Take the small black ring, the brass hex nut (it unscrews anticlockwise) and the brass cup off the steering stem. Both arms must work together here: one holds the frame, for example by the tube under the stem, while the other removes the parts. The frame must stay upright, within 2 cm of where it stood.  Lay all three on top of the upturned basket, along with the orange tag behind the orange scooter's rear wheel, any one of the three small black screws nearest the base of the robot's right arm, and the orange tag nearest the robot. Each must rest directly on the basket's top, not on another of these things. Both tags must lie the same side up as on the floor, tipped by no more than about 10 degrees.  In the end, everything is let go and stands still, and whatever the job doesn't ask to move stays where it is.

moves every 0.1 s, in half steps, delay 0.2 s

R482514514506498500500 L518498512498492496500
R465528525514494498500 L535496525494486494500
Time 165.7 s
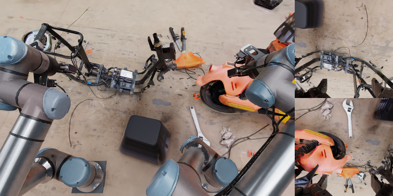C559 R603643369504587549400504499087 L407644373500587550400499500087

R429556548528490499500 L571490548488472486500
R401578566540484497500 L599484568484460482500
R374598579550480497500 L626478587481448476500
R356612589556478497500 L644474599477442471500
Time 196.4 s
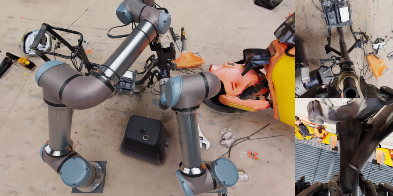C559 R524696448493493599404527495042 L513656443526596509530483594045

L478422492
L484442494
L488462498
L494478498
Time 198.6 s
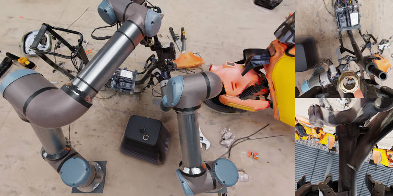C559 R524697443489495599404528491069 L502644417525596508530484594045

R542518393479504524500 L446650323498504510490
R548528397473516531500 L448658329498504512490
R556542409467530537500 L448664333498504512490
R560554419463538541500 L450668335498504514490
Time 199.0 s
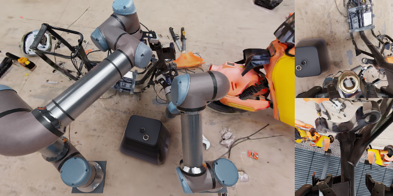C559 R528699431484499599404523485069 L495659395522597507532486594045

R566570429459546543461 L450670337498504514490
R569582438455550547461 L450670339496504514490
R573598448453556549461 L451672341496504516490
R575610456453558551490 L453672341496506516490
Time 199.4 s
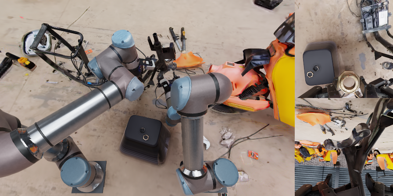C559 R536707421500516599400502499069 L489681373516599505535490593045

R575622468451560551469 L457676345496506518490
R577630476451562551484 L461680347496506518490
R574638488451562551500 L471686361496506518490
R574644498453562551500 L477690371496506518490
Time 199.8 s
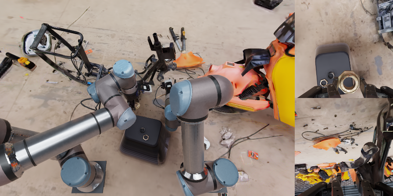C559 R545721416517538591405483525030 L483702354509600502538494592045

R572648510453562551500 L486680400496504514490
R570650520453562549500 L492670422498504512490
R567652531453562549500 L495644450498502508490
R563656537453562551500 L497620468
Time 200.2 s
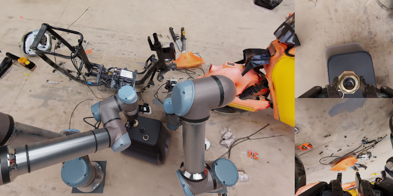C559 R553738416528560575419473552030 L481725339502600500540499592045

R559656547453562551500 L496594482
R555654553453562551500 L496576490
R551648561453562551500 L498552496
R547644565453562553500 L498532498
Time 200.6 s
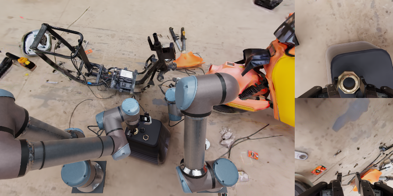C559 R560757421530579553442471576030 L481739336500600500540500592045

R542634569455562551500 L498518498
R537624569455562551500 L498508500
R531606563461556545500 L498504500
R525590557465552541500
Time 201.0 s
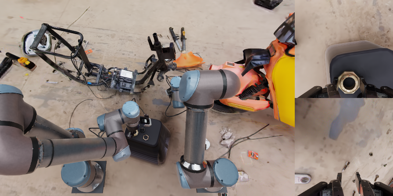C559 R565773428523592532466477591030 L481742335500600500540500592045

R519568544473540531500
R515552534479532526500
R512532522486522516500
R508520514492514510500
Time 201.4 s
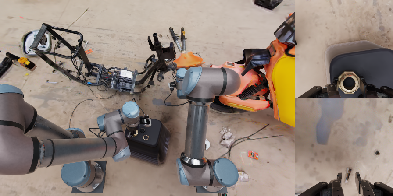C559 R568785436510599513492488599030 L481743335500600500540500592045

R506510508496508506500
R504504504
hold
hold
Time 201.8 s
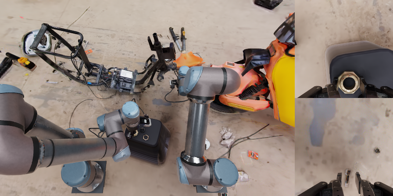C559 R569788437507599509497491600030 L481743335500600500540500592045

hold
hold
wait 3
R502514500500496500500 L502500500500500500514
R506528502500492500500 L502500500500500500512
